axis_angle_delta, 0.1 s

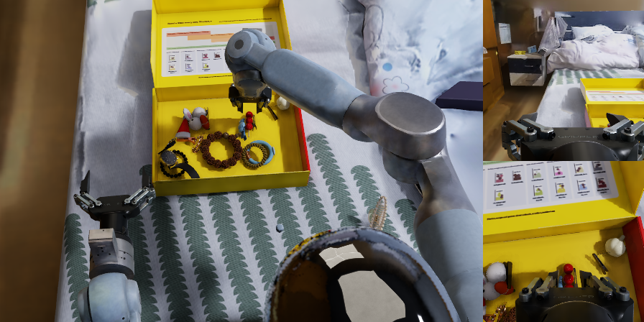R 694 -106 42, 20 -6 -98, -29 -96 0, 32. L 545 205 179, 96 -14 -24, -15 -99 -1, 103. Camera -41 104 1223, 46 -12 -88, -25 -97 0

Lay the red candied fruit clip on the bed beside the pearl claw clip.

right position: 0.1 -0.1 -0.8; rotation: -0.28 0.76 -0.59 0.1; gripper: 3.1
